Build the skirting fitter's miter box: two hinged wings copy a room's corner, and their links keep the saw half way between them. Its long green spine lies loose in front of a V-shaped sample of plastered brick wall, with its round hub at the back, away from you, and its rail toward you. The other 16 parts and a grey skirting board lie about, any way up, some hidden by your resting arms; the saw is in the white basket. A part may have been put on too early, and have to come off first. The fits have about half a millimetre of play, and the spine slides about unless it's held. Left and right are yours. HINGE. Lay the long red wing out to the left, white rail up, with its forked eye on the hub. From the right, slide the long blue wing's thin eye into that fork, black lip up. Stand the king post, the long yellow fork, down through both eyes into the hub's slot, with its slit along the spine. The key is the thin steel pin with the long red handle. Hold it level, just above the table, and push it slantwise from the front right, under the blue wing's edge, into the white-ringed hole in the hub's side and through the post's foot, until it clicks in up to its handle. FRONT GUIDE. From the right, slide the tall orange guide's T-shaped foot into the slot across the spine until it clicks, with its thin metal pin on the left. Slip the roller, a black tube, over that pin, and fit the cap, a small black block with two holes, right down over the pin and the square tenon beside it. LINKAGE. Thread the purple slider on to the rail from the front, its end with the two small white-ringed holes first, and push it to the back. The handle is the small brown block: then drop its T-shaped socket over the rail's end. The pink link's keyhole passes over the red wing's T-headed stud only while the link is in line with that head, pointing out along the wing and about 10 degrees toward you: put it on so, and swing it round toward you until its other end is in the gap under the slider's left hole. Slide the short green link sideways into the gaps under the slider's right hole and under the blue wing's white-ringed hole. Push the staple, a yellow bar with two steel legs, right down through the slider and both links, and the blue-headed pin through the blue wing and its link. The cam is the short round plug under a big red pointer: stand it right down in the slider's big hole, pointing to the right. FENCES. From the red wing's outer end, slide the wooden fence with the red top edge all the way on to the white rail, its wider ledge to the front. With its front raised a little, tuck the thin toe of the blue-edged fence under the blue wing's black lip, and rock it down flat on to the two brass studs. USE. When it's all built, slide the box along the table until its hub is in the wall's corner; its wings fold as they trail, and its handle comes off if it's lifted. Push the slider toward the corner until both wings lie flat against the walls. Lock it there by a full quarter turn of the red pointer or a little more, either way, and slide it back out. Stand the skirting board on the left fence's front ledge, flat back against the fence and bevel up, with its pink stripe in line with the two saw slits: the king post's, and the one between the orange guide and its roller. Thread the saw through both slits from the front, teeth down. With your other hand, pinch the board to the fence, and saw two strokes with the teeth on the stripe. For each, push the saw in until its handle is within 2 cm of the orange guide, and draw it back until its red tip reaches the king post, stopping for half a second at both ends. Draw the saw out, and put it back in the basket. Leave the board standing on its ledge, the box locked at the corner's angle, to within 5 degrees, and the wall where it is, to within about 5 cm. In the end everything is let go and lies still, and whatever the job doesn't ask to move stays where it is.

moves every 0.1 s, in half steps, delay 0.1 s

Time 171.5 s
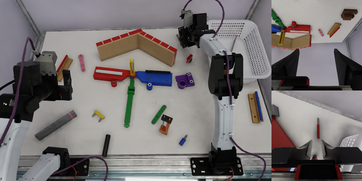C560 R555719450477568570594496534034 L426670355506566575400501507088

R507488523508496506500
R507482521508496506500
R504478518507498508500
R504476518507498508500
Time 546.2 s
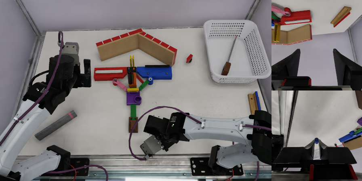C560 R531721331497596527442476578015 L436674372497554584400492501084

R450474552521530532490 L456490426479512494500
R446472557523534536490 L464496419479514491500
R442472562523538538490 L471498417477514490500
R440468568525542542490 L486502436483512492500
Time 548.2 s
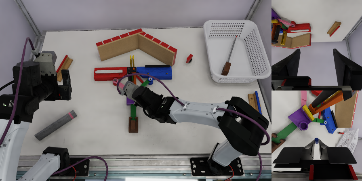C560 R510713369480564574550441564015 L426670355506565576400500507084

R469426580532540560490
R473424578532540560490
R476424577532540560490
R478424574534540561490
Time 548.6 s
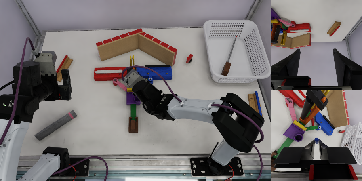C560 R508710378483552584573450546015 L426669355506565576400500507084

R481424574534538561490
R485424572532538563490
R487420573534538564490
R489420570534536564490
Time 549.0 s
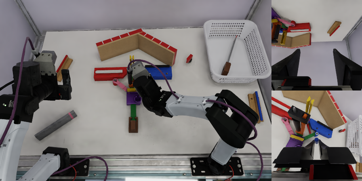C560 R507707385487542590587461531015 L426669355506564576400500507084

R490422568535536563490
R491430564535534563490
R491436561535534563490
R483458542531526552490
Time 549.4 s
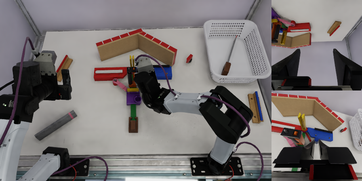C560 R507703394494530595597481512015 L426669355506564576400500507084

R476474527525518540490
R473482515521512529490
R475486509516508522490
R478486506515506519490
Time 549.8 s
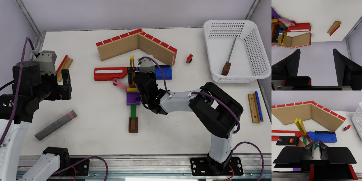C560 R506706397499523597600492503015 L426669355506564576400500507084

R482486504513504515490
R486486505512504514490
R489488504510504513490
R490490503510502513490
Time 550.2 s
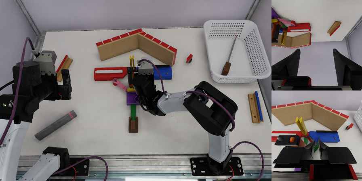C560 R504708398500522598600495502015 L426669355506564576400500507084

R492494501509502512490
R493494499510502510490
R494492498508502509490
R496488499508502509490
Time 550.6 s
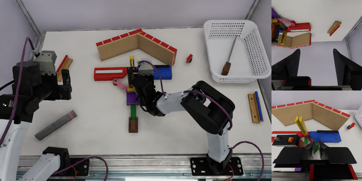C560 R504710398500521598600496501015 L426669355506564576400500507084

R494484498508502509490
R494484498508502509490
R497484498507502508490
R497488498505502506490
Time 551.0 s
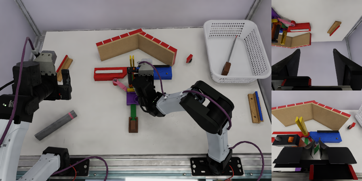C560 R504710398499520598600497501015 L426669355506564576400500507084

R498490499
R500492500
R500496500
hold
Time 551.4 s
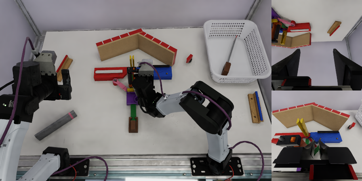C560 R503708398500517598600500500015 L426669355506564576400500507084

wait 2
R498506499
R500512497
R498518496
R498524496
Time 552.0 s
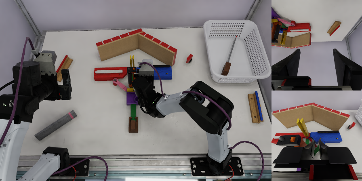C560 R503708398500517599600500500015 L426669355506564576400500507084

R497528498
R498530499
R500520500
R500514500
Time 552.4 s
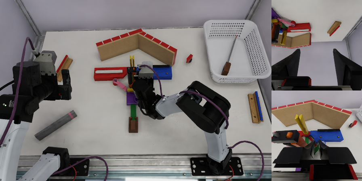C560 R503712397500517598600500500015 L426669355506564576400500507084

R500512500
R501512498
R502514497
R504512495
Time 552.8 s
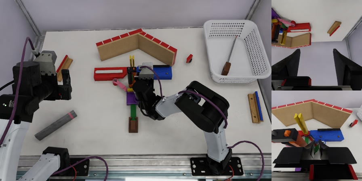C560 R503712397500517599600500500015 L426669355506564576400500507084

R502508497
R502506497
R502506497
R501504498
